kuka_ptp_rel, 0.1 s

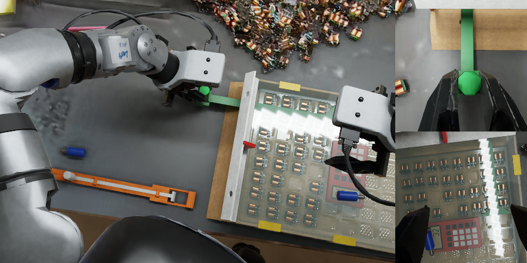R joints -86 -57 75 19 36 12 74, 312 -98 142, -11 48 -87, 98 21 -1, 79. L joints -92 67 -117 7 -68 4 -29, 306 112 50, 18 -57 -80, -95 -30 0, 18. Camera 100 17 724, 20 11 -97, 47 -88 0

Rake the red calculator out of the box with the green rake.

R: GRIP(79.7)
L: PTP_REL {A1 -0.07, A2 -0.67, A3 0.18, A4 0.13, A5 -0.29, A6 0.38, A7 0.21}
L: GRIP(0.0)
